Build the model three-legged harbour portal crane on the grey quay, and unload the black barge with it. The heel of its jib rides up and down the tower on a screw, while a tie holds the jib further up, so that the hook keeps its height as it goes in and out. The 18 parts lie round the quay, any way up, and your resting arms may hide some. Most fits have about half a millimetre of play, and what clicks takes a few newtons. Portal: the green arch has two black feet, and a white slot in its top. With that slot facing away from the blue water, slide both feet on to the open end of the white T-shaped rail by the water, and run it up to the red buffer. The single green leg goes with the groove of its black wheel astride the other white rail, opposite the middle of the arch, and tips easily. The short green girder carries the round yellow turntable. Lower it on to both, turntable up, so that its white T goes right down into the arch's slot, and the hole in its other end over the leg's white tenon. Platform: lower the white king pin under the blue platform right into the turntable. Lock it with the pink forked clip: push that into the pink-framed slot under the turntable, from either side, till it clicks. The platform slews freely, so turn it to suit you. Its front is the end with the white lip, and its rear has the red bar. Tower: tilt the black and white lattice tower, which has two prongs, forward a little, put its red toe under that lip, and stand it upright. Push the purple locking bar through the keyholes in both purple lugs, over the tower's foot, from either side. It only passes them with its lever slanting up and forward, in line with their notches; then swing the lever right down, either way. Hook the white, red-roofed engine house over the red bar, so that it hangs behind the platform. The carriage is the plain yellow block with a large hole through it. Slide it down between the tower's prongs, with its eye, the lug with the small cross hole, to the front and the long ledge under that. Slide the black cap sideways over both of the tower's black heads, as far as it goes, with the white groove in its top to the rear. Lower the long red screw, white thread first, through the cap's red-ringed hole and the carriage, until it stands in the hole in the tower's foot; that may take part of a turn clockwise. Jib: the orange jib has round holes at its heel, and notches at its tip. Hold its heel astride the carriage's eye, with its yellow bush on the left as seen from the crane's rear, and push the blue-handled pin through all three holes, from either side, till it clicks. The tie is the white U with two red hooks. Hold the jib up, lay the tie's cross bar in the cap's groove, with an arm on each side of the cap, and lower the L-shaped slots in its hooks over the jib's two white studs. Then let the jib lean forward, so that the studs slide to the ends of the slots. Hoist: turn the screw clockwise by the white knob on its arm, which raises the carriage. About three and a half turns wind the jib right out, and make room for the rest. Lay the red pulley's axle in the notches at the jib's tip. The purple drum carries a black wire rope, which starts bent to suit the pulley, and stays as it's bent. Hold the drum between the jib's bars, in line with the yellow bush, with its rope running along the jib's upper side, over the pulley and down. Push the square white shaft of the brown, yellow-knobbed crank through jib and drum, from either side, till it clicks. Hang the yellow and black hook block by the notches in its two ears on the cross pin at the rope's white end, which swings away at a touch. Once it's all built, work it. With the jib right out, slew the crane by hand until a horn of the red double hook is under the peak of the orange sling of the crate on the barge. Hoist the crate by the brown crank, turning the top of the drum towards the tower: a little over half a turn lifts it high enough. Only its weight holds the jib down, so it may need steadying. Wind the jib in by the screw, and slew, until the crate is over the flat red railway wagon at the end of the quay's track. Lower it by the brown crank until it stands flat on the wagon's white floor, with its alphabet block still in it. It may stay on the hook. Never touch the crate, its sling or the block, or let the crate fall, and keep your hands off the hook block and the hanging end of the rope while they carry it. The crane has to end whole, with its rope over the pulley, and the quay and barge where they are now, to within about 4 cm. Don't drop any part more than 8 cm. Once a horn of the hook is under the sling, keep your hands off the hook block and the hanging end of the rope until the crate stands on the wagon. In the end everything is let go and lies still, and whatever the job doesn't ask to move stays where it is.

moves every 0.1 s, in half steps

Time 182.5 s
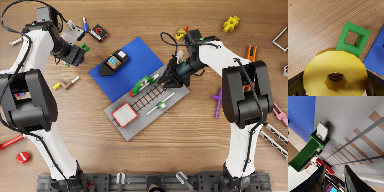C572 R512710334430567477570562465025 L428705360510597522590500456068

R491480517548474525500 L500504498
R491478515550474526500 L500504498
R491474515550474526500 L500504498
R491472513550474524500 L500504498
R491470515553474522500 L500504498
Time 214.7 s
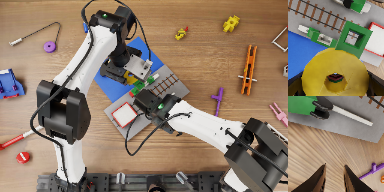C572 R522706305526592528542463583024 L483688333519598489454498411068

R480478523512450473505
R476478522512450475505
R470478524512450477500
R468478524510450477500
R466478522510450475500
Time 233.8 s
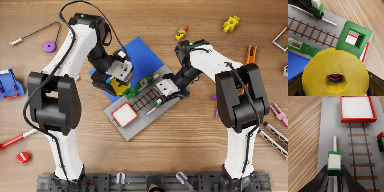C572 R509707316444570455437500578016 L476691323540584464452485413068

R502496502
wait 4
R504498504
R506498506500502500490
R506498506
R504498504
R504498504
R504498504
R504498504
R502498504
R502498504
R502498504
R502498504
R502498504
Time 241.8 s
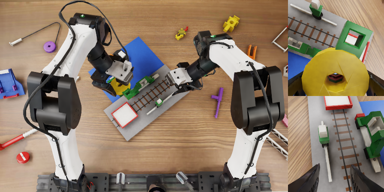C572 R518702328435571473452488587040 L476691323540584464452485413068

R485512543526516526500
R484514531522514528500
R486506527524512530500
R488498525524510532500
R489486519524508532500
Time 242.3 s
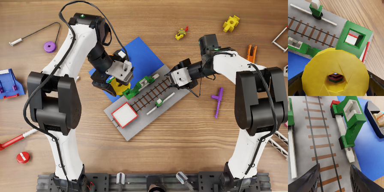C572 R517708338422562496463458583040 L476691323540584464452485413068

R491480515526506532500
R493476508526504532500
R496472504526502532500
R498470494526500530500
R499466488526498530500
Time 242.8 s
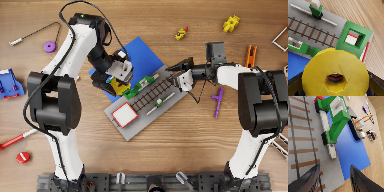C572 R517706342412545514475431568040 L476691323540584464452485413068

R499462482524496528500 L528492500509502509490
R502462476522494526500 L556484502517506519490
R502468476515494521500 L560482502519506519490
R502470470517492519500 L570484505525502520490
R504472468521492520500 L569490511531498520490
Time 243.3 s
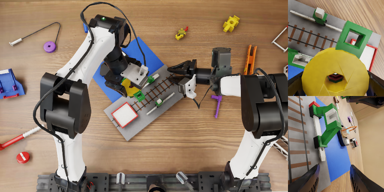C572 R518702340406529519484415550040 L486693324530590468449487415068

R504476466517492517500 L557488510529494520490
R504484466513492515500 L556498498525494518490
R502490466511492513500 L550506498525492514490
R502496468509492511500 L543512493521490512490
R502504470503494510500 L533510486517492511490
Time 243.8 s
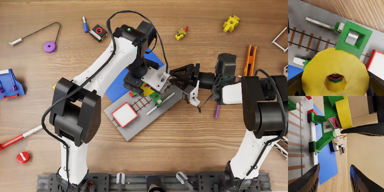C572 R519698336404518520489406532040 L498697325522596483449496414068

R502510474499494508500 L525504490513492509490
R504518468495494508500 L511492491512494505490
R504520466498494506500 L502486494508494503490
R504520466498494506500 L498484494508496501490
R502518468498496506500 L500482496508498501490
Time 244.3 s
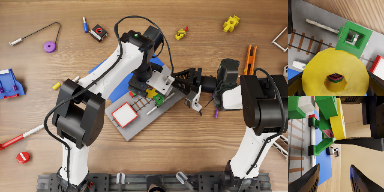C572 R520697332402512518492403523040 L500699325519597486452497413068

R502518470498496504500 L500482494506498500490
R502520470494496504500 L502480494506498498490
R504518472496496504500 L502484494
R502516478494496504500 L502490496
R501516484490498503500
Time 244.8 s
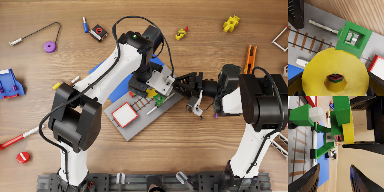C572 R521698329402509517494402517040 L501696324519597489452500412068

R499514488488498501500
R499516488486500501500
R501514490488500501500
R501512492490500501500
R500512494492500499500
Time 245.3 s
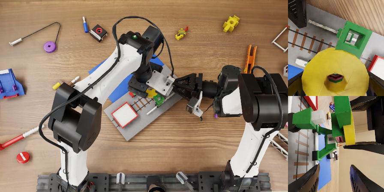C572 R521699328402509516494402521040 L501696324519598489452499412068

R500508496
R500504498
hold
hold
L502506500
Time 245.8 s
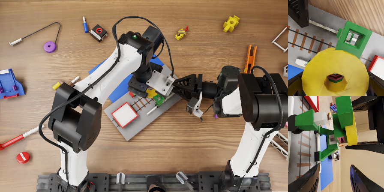C572 R521700328402510516494403522040 L501697324519598489452500412068

L504512500
L504516500500500498490
L504518500
L500514500
L500508500
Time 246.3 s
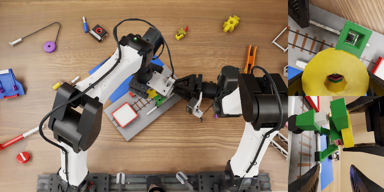C572 R521700328402510516494403522040 L501698324520598490452501412068

L500506498
L500506498
L500506498
L502506500
L502506500
L502504500
L502504500
L502504500
L500504500
L500504500
L500504500
L498508502
L496510504
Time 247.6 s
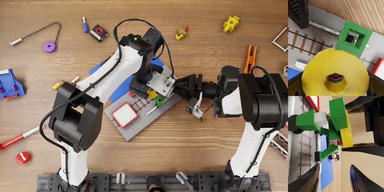C572 R521700328402510516494403522040 L501699324520597490452501412068

L496512504
L498512502498498500490
L496514498
L496518498
L494514498
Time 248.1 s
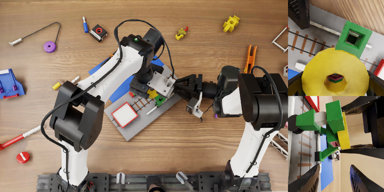C572 R521700328402510516494403522040 L502700325521597490452501412068

L494512498
L494514496
L494512496
L494512496
L494512496
L494512496
L494512496
L494512496
L494512496
L494512496
L492512495
L494512496
L496506498
L500500500500500500490
L500498498
L498494498
L498494498
L500494498
L498494498
L498494498
L500494498
L500494498
L498494498
L498494498
L500494498
L500494498
L500496500
L500496500
L500496500
L500494500
L500494500
L502494502
L500494502
L500494502
L502494502
L502494502
L502494502
L500494502
L502494502
L502494502
L502494502
L502494504
L502494504
L502494504
L502494502
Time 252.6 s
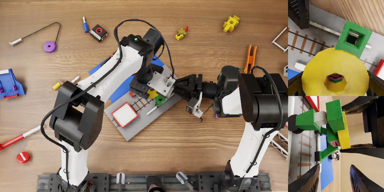C572 R521700328402510516494403522040 L502700325521597490453501412068

L500494500
L500496500
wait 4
L498504498
L498504498
L498504498
L498504498
L498504498
L498504498
L498504498
L500504498
L496504496496500504490
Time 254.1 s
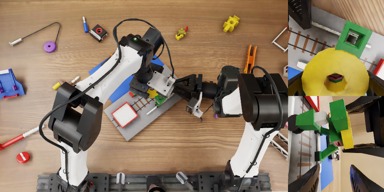C572 R521700328402510516494403522040 L502699325522597490453502412068

L490506495494500506490
L492506499496500506490
L498504506
L499504510
L499504510
L501504510
L501504510
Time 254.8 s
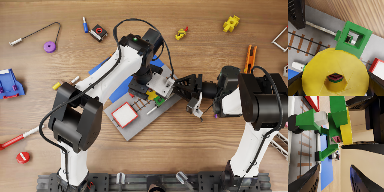C572 R521700328402510516494403522040 L501698323520597488453499412068

L501504510
L499508508
L498512504
L498510502
L498506500
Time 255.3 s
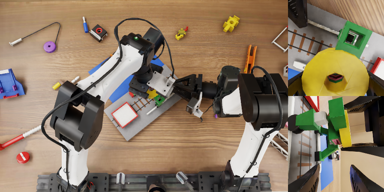C572 R521700328402510516494403522040 L501699324519597488453499412068

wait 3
L502498502502502498490
L504498504502502496490
L504498504
L502498502
hold
hold
L502502502
L502504502
L504508500
L502510498
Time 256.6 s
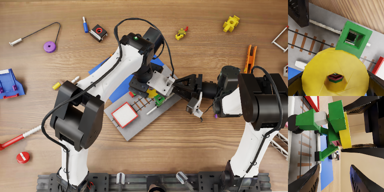C572 R521700328402510516494403522040 L501699325520597490452500412068

L502514494
L501516492
L499516490
L499516488
L497516488
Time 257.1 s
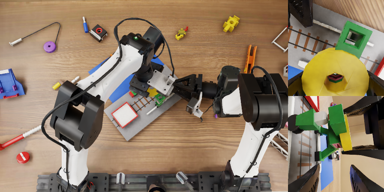C572 R521700328402510516494403522040 L502699326520597491452502412068

L497516488
L499516488
L501510492
L501510492
L499510492
L499510492
L499510492
L499510492
L499510492
L501510492
L499510492
L499510492
L500504496500500500490
L500500500
L500498498
L498494498
L498494498
L498494498
L498494498
L498494498
L498494498
L498494498
L498494498
L500494498
L500494500
L500494500
L500494500
L500494500
L500496500
L500494500
L500494500
L500494500
L500494500
L500494500
L500494502
L500494502
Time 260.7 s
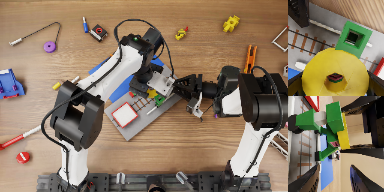C572 R521700328402510516494403522040 L501700325520597490452501412068

L502494502
L502494504
L502494504
L502494504
L502494504
L502496504
L502496504
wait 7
L502498496498500500490
L505496492
L505496492
L504496494
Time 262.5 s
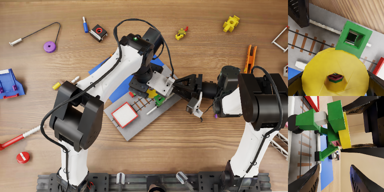C572 R521700328402510516494403522040 L501699325520597490452501412068

L502498494
L502500496
L502500494
L502500494
L502500496
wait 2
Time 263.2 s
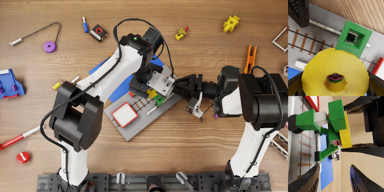C572 R521700328402510516494403522040 L501699325520597490453501412068

hold
hold
L502500496498502502490
L504500494
L506500496
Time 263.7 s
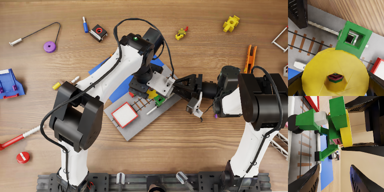C572 R521700328402510516494403522040 L501699324520597489453499412068

L504502498
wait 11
L498506504
L495510508500498500490
L495514508
L494518506
L494522504
L494526504
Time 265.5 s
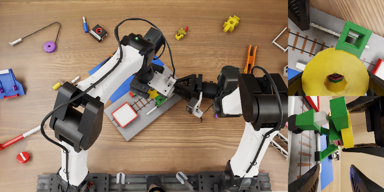C572 R521700328402510516494403522040 L502698324521597490452501412068

L492526501
L490526499
L490526497
L490526495
L492526495
L490524495
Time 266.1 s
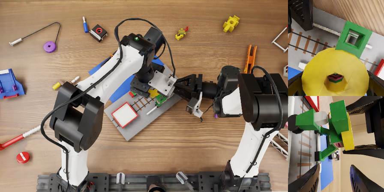C572 R521700328402510516494403522040 L503699325521597491452502412068

L490524493494498504490
L492520495
L494516498
L494512498
L494512498
